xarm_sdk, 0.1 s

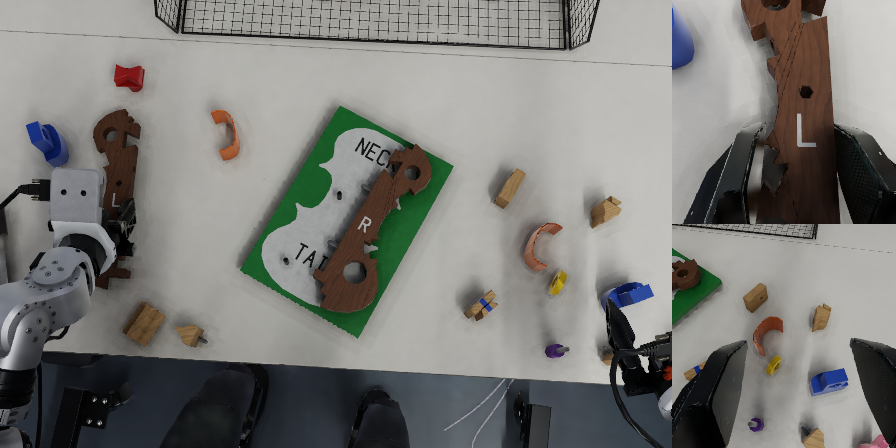R 280 -295 171, 80 31 -51, 36 -93 0, 59. L 296 266 22, 69 11 -71, 16 -99 1, 35. Camera 144 -33 823, 22 5 -97, 21 -98 0
right.set_servo_cartesian([280.2, -294.9, 170.6, 179.8, -59.5, 21.2])
right.set_gripper_position(617)
left.set_servo_cartesian([296.2, 265.8, 21.7, 179.4, -44.6, 9.7])
left.set_gripper_position(363)

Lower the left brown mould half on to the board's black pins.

right.set_servo_cartesian([280.4, -295.2, 170.6, 179.7, -59.5, 21.3])
right.set_gripper_position(623)
left.set_servo_cartesian([296.4, 266.1, 23.5, 179.7, -44.8, 9.8])
left.set_gripper_position(242)
